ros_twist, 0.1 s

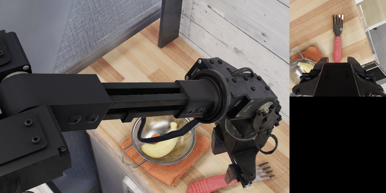R 275 -68 86, -1 0 -100, -41 -91 0, 35. Camera 36 -176 605, 36 42 -84, 76 -65 0

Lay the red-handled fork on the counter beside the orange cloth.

finished: true
